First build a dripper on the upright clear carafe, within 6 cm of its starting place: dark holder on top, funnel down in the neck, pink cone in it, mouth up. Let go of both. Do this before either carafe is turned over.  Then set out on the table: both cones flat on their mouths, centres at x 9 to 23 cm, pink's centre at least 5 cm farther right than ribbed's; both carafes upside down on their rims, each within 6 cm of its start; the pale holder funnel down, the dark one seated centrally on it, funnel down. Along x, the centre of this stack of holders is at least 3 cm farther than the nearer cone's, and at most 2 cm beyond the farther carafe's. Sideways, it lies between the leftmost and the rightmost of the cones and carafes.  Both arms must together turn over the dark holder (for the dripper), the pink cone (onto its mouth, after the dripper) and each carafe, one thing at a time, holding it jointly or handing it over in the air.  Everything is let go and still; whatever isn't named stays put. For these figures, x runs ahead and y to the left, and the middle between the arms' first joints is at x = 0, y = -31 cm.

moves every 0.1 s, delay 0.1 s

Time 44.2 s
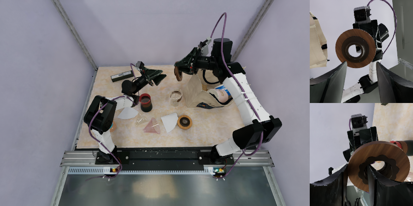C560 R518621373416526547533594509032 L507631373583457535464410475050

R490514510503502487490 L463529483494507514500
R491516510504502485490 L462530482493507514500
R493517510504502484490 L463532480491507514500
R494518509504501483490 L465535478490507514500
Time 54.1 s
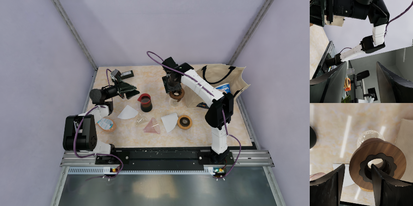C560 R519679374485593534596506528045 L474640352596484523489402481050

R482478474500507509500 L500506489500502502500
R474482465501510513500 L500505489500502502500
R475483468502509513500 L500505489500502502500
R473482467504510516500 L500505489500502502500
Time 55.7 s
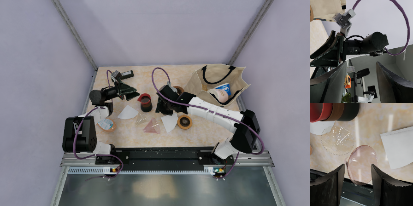C560 R498682338459582540589546495045 L474641349597486521489402482050

R483490489501506515500 L500502498
R486490495502505512500 L500502498
R487491498502504510500 L500502498
R488493497503502508500
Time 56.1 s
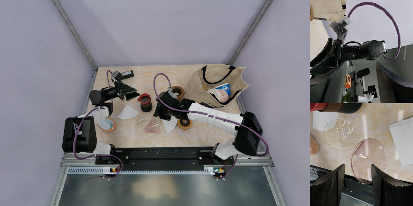C560 R494684333455579540584553490045 L474641349597486521490402482050

R489495496502501507500
R490497496502501506500
R491497497502501506500
R491499497502501505500
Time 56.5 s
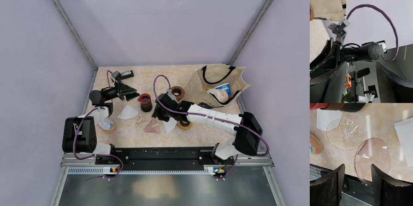C560 R492685333452578541582556489045 L474641349597486521490402481050

R492498497502501504500
R494496498502501504500
R495496499501500503500
R497497499
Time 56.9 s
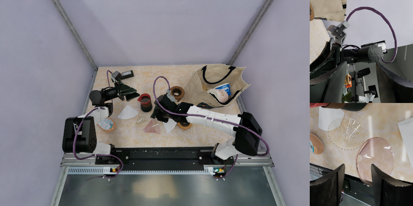C560 R491686332451577542581558489045 L474641349597486521490402481050

R497496499
R497496499
R497497499
R497496499
R497496499
R497496499
R497496499
R497496499
R497496499
R497496499
R497497499
R498497499
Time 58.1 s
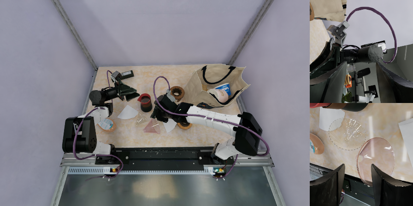C560 R490686332451576542581558489045 L474641349597486521490402481050

R498497499
R499498498
R499498498
R499498498
R499498498
R499498498
R499498498
R499498498
R500498499
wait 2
R499501499500500500494
R498504499499500500494
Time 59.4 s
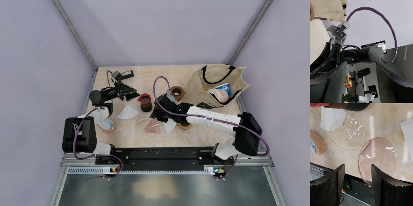C560 R490685332450576543580559489045 L474641349597486521490402481050

R497507499499499499495
R496509499498499498500
R495512499498499497500
R495515498497499496500
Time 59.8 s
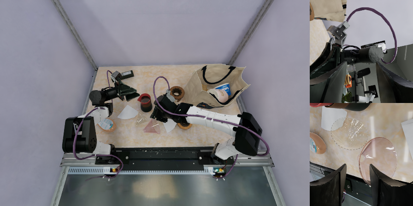C560 R489686332450576542580559489040 L474641349597486521490402481050

R495512499498499497500
R494509500
R493508500
R491509500
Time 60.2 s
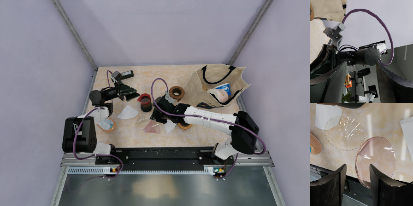C560 R489689331452577541582557489040 L474641349597486521490402481050

R491510500
R492512501
R493511501
R493512502
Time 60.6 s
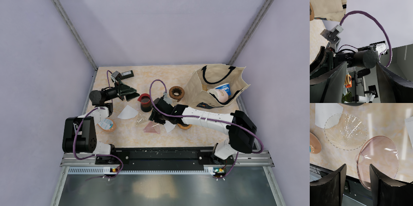C560 R486691330451577540581557489040 L474641349597486521490402481050

R494513501
R494514501
R495514501
R495515501
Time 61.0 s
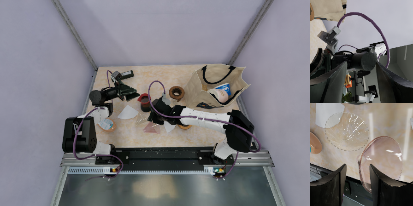C560 R484692330450577540581558490040 L474641349597486521490402481050

R496516501
R498514502
R500511502
R501509503
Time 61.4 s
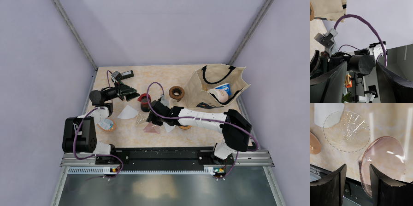C560 R483694329450577540581558490040 L474641349597486521490402481050

R502508503
R502508503
R502509502
R502509502500501497500
R502509502500501497500
R502509502500501497500
R502509502500501497500
R502509502500501497500
R502508502
R502505501
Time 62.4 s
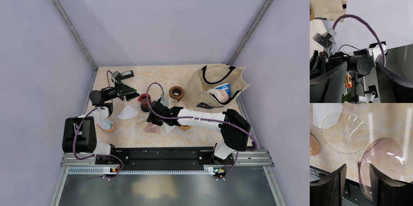C560 R483695330451577540581557489040 L474641349597486521490402481050

R501501501
hold
hold
R500499500500500500460
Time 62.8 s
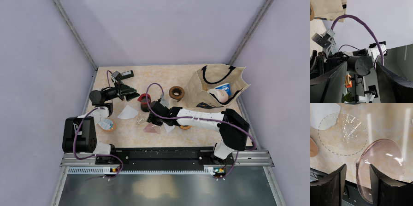C560 R483696330452578540582556489040 L474641349597486521490402481050

R500499500500500500460
R501500500500500500475
R504502499499499498495
R504502498499499498495
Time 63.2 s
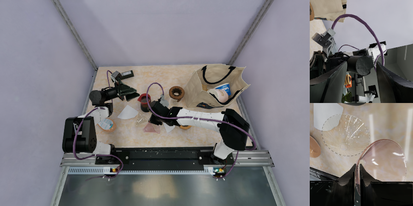C560 R482696331451577541581558488005 L474641349597486521490402481050

R503502498499499498495
R503502498
R503502498
R503502498
R503501498
R503501498
R503501498
R503496498
R503490498
R503481499
R503471499
R504459501502498497495
R504447504504497498495
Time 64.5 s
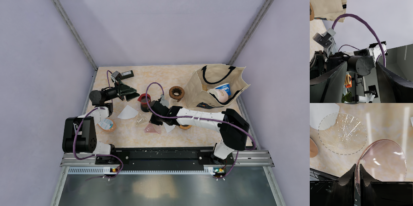C560 R483695330454579540583555487005 L474641349597486521490402481050

R511441509509496494495
R519441512513495490495
R528442515516494486495
R534444517518493482495
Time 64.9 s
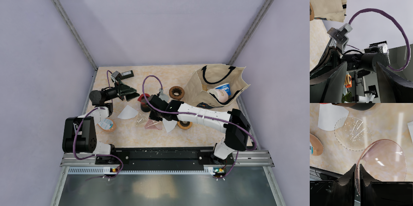C560 R485684333457580543586550492005 L474641349597486521490402481050

R538443522519492480495
R539442525520492479495
R540439533520493478495
R542438542520494478495
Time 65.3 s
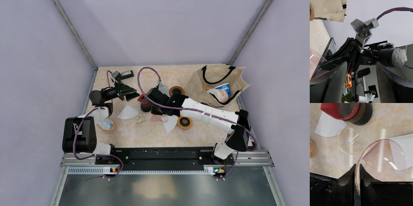C560 R491671338466578553593536507005 L474641349597486521490402481050

R543442548519495476495
R542452550518495474495
R542467545516494471495
R541474541514494470495
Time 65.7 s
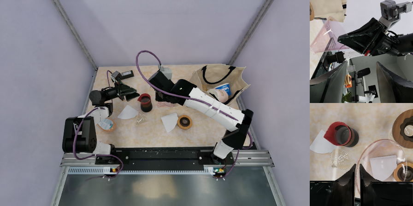C560 R500654353476571566597518516005 L474641349597486521490402481050

R540477537513494470495
R536477535513494472495
R528480525511496479495
R526485522509496481495
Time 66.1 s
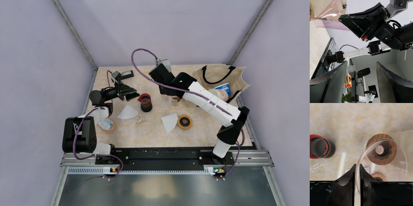C560 R510651364490568572597490523005 L474641349597486521490402481050

R522487521509497483495
R521489523509498485495
R518491521508499487495
R514497516506500490495
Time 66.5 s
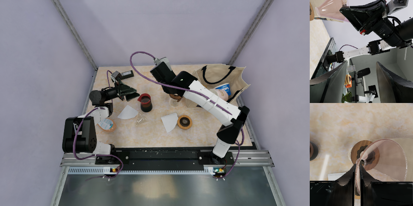C560 R516649369497565576593473526005 L474641349597486521490402481050

R510500512505500493495
R508503510504501495495
R508503509504501497495
R508500509505501498495
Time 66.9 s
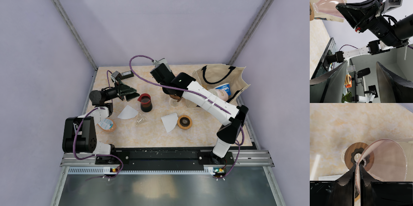C560 R517652370500564577590466528005 L474641349597486521490402481050

R509499509505502498495
R509493508505502500495
R508487508506502501495
R508485507506502502495
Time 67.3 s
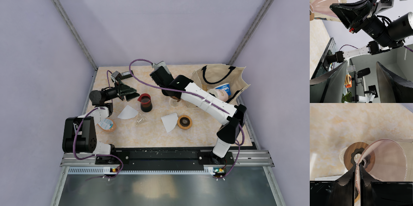C560 R517655371502564577589464528005 L474641349597486521490402481050

R509486506505502501495
R509485505504502501495
R509484504504502501495
R509484504505502501495
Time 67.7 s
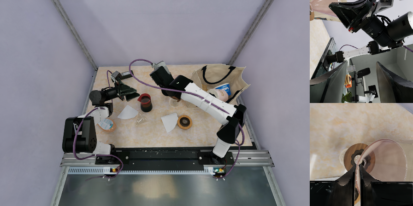C560 R517656372502563577589464528005 L474641349597486521490402481050

R509484504505502501495
R509484504504502501495
R509485504504502502495
R509485504504502502495
R509485504504502502495
R509485504504502502495
R508485503504502502495
R507485503504502502495
R506486501504501501495
R504488501503501501495
R504489501503501501495
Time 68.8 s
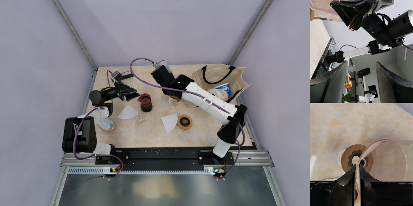C560 R518655373503563578589464526005 L474641349597486521490402481050

R503489500503501501495
R503489500503501501495
R503489500503501502495
R503489500503501502495
R503490500502500502495
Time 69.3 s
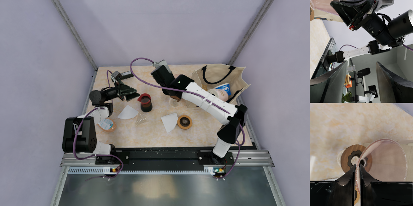C560 R519654373503562578589463526005 L474641349597486521490402481050

R503490500
R503490500
R502492501
R501495501502501502495
R499498502
R499501503501502501495
R499503503
R498505503
R498508504500502500495
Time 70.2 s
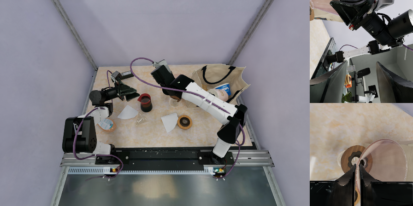C560 R518654373503562579590463526005 L474641349597486521490402481050

R497511504499502499495
R497514504
R497514504498502498495
R496515504498502498495
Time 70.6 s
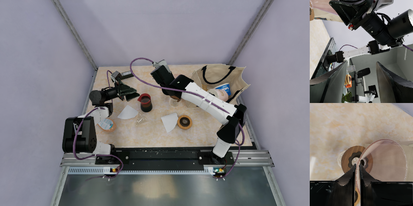C560 R518655374503562579589463526005 L474641349597486521490402481050

R497515504498502498495
R497515504498502498495
R497515504498502498495
R497513504
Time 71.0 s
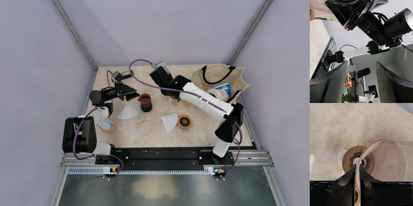C560 R517658374504563577589462526005 L474641349597486521490402481050

R497514504498502498495
R497514504498502498495
R497514504498502498495
R497514504498502498495
